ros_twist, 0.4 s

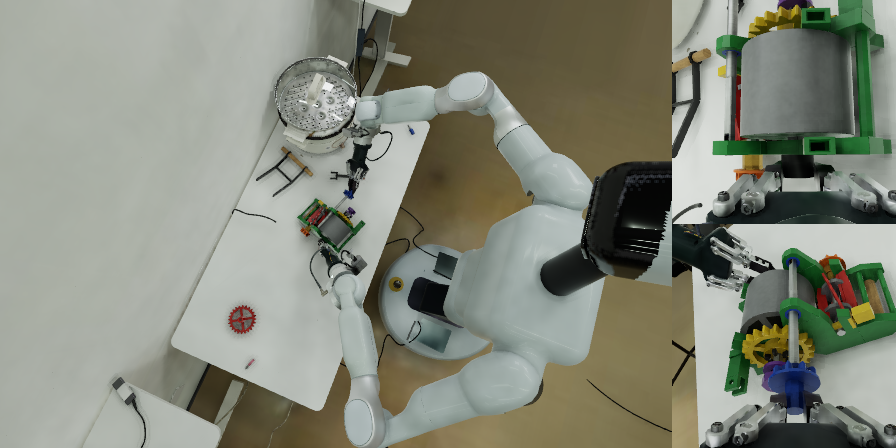R 493 -196 87, -11 79 -61, 79 -30 -53, 16. L 526 20 53, 52 -46 -72, -69 27 -67, 27. Camera 390 213 1336, 9 -21 -97, -93 -37 0

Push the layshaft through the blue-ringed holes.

right_twist: {linear: {x: 0.007, y: 0.011, z: 0.004}, angular: {x: 0.03, y: 0.06, z: 0.00}}
right_gripper: {position: 0.000}
left_twist: {linear: {x: 0.000, y: 0.000, z: 0.000}, angular: {x: 0.00, y: 0.00, z: 0.00}}
left_gripper: {position: 0.000}
